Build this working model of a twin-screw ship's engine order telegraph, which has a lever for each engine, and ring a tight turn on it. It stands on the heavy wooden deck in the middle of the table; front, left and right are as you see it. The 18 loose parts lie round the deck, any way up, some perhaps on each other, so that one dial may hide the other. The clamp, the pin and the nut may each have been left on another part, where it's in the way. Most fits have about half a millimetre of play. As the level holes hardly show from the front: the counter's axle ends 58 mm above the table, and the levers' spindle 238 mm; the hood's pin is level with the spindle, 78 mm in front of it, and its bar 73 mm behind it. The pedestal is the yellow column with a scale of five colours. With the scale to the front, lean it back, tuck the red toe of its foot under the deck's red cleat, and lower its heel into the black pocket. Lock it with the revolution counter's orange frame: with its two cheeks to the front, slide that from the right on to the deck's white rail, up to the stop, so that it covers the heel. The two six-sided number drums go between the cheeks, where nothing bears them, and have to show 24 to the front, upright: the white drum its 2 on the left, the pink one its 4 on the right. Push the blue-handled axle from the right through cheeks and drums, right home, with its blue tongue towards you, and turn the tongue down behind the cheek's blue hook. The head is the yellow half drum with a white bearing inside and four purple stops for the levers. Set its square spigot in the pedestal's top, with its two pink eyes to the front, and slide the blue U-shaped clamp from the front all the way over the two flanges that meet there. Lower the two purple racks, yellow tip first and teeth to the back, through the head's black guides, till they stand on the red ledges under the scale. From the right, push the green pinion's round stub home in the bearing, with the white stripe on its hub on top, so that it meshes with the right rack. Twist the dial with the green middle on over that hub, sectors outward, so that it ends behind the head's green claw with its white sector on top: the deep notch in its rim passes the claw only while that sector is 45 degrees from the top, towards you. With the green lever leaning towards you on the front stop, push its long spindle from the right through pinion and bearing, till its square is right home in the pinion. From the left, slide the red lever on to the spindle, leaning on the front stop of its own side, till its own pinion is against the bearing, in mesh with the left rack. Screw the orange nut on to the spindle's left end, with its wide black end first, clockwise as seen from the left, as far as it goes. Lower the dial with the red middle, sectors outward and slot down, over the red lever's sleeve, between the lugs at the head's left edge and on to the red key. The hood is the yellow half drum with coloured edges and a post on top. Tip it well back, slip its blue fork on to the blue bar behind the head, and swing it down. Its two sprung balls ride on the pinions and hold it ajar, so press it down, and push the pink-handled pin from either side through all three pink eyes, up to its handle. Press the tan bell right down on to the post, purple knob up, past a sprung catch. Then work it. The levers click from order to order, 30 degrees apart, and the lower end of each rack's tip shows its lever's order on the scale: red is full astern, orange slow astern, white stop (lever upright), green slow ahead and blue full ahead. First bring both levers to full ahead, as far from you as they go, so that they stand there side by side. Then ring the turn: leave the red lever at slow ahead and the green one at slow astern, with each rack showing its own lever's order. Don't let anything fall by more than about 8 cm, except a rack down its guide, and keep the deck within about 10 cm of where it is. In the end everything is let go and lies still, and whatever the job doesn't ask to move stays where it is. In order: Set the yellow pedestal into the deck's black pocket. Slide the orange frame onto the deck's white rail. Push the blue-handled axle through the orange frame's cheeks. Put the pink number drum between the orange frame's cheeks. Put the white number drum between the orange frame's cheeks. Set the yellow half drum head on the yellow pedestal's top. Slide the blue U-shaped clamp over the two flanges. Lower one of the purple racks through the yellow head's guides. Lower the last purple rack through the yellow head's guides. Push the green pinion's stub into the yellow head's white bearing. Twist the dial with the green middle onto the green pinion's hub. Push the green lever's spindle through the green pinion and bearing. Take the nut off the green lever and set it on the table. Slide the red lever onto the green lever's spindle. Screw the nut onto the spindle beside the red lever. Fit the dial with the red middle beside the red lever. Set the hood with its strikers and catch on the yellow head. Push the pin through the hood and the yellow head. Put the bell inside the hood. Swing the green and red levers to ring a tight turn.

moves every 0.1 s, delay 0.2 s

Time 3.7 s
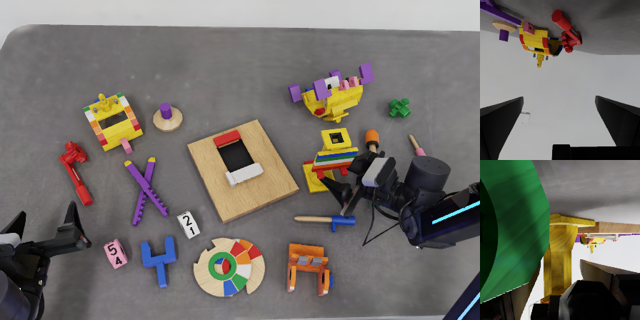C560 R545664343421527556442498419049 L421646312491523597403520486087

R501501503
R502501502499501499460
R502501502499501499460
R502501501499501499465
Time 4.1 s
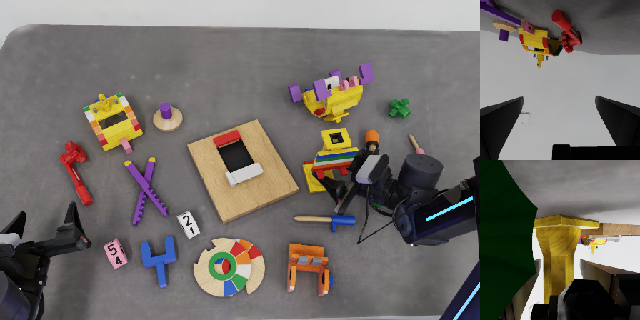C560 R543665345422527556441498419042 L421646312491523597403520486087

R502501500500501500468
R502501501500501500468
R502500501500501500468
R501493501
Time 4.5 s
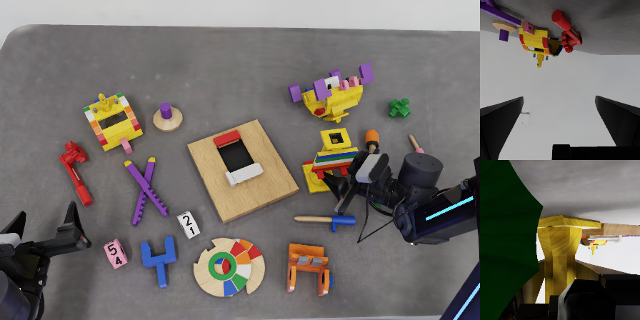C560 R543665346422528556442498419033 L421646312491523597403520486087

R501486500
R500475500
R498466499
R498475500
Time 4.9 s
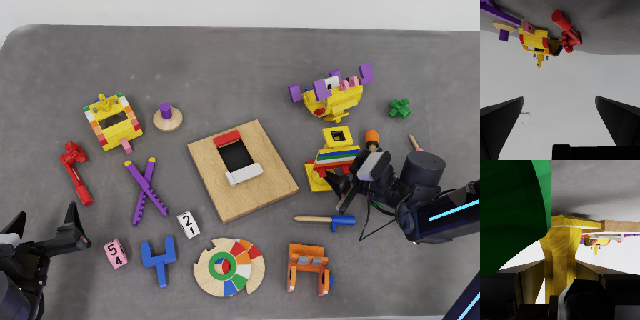C560 R544663346423529557440497420033 L421646312491523597403520486087

R498487500
R498495500
R498494501
R498493501503498500490
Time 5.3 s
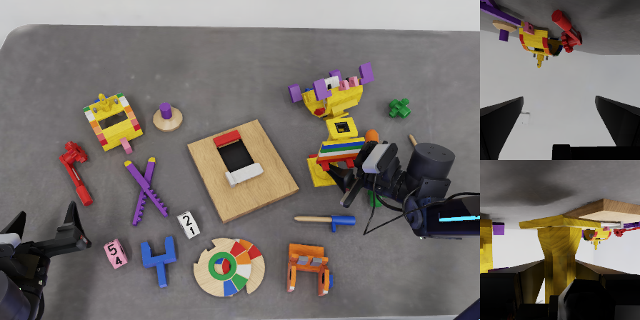C560 R544657345423530557440496420033 L421646312491523597403520486087

R498493501503498500490
R498494500
R498495500
R498497500
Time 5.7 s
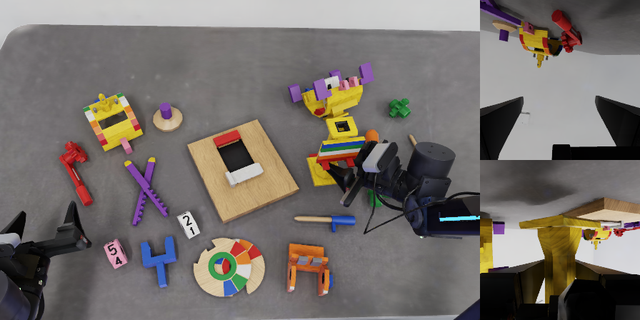C560 R544656346423529557440497420033 L421646312491523597403520486087

R499498500
hold
hold
hold
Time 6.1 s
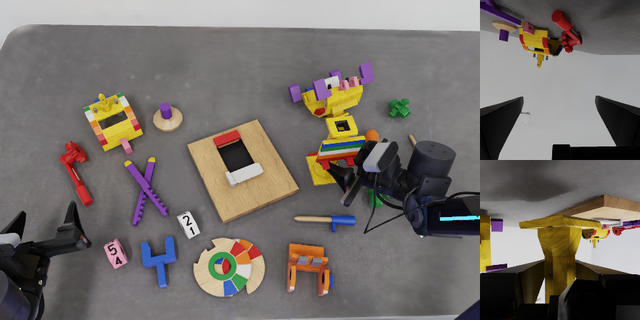C560 R544656346422528556441498420033 L421646312491523597403520486087

R487498508497498500490
R474497516495495500490
R468499519493494500490
R469504516491495499490
R468503514490496498490
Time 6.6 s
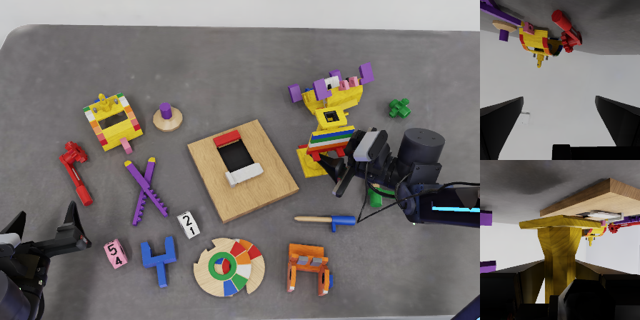C560 R537653350419529551446498416033 L421646312491523597403520486087

R467502513491496498490
R467503510491496498490
R466503508491496498490
R465502507491495497490
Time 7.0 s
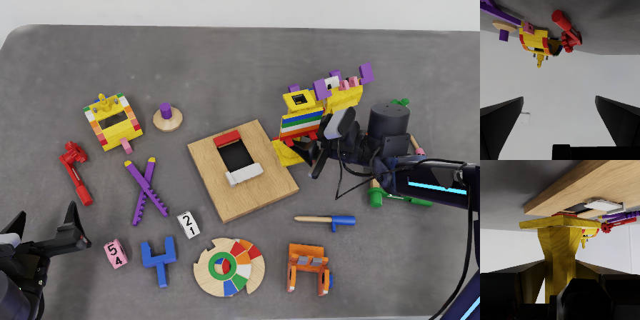C560 R524652355416533542453491412033 L421646312491523597403520486087

R464501505492495497490
R466502502492496497490
R470504500493497497490
R482505501494499497490
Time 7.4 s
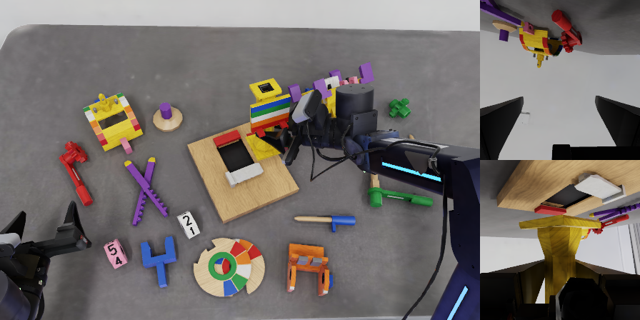C560 R510650357413538532460486409033 L421646312491523597403520486087

R487507501495499497490
R487509501496499498490
R486509500496499498490
R487508499497499498490
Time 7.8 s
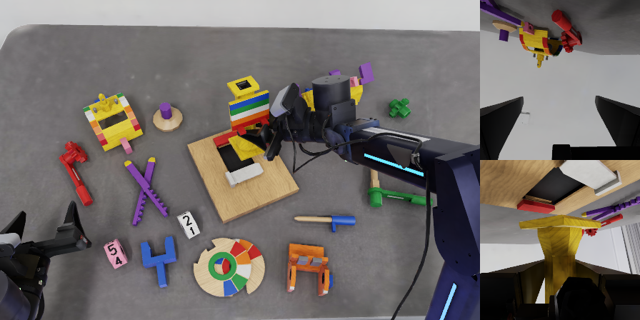C560 R502650357413541526464482408033 L421646312491523597403520486087

R494506501498501498490
R498509502
R499512502
R499513502
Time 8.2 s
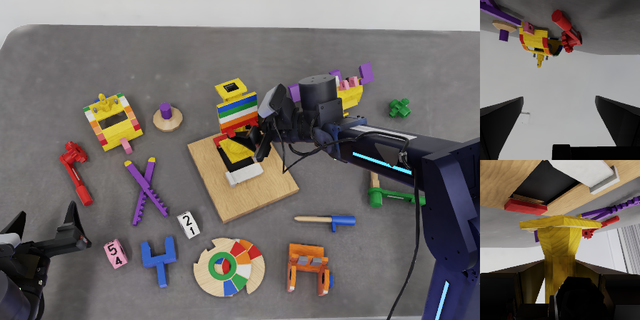C560 R497651356413543524466481408033 L421646312491523597403520486087

R498512501498500499490
R498513501
R499511501
R499507501
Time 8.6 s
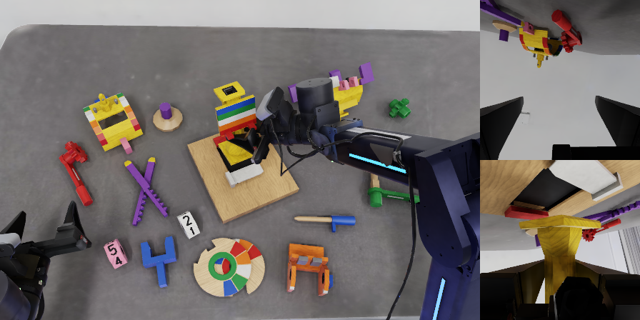C560 R497654356413544523465480408033 L421646312491523597403520486087

R500504501
R500504501
R500504501
R500504501
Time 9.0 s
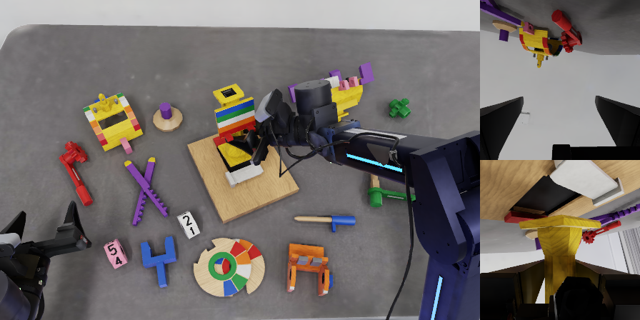C560 R496655356413544523466480408033 L421646312491523597403520486087

R500503501
hold
hold
hold
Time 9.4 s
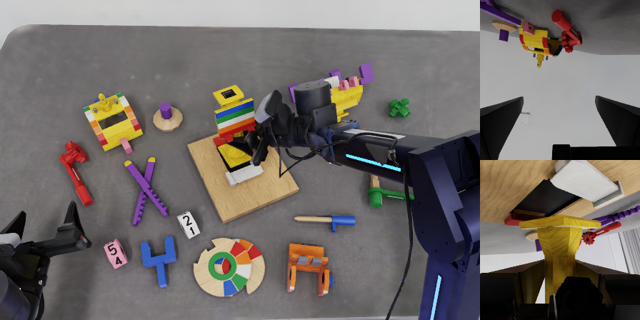C560 R496656356413544523465480408033 L421646312491523597403520486087

R500505501
R500510501
R500512501
R501512501499501500490
R499509504502501501490
R498506507505501502490
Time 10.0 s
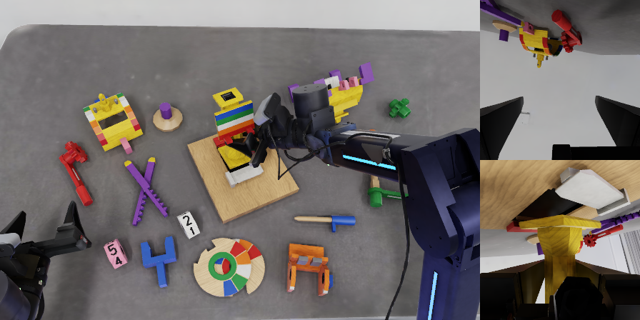C560 R496659357413544523465479409033 L421646312491523597403520486087

R498503506505501501490
R499503504508501501490
R499504503512502502490
R500505502515502503490
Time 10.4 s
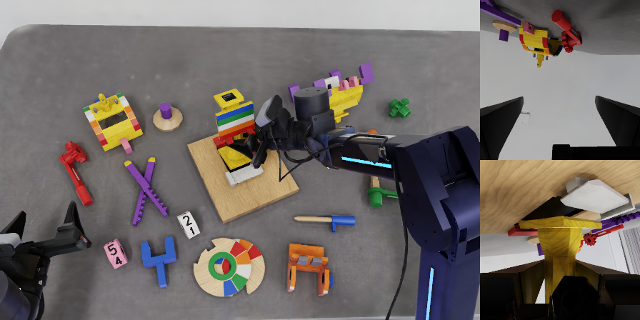C560 R496660358412541523466479408033 L421646312491523597403520486087

R500505502516502503490
R500507502516503503490
R500508501516503502490
R500508501513503501490
